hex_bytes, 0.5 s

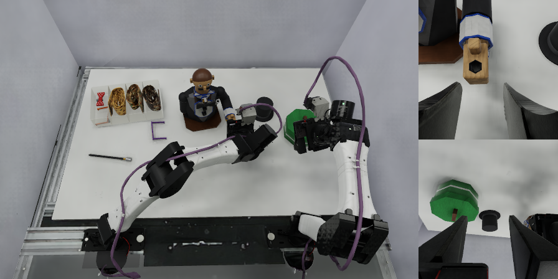R 340 780 441, -17 82 55, -96 0 -29, 61. L 123 879 564, -18 34 92, 98 0 20, 49. Camera 962, 2 87 50, 100 -3 0

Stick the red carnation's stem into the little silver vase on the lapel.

80080080080080080059B81880E7478038077FE752
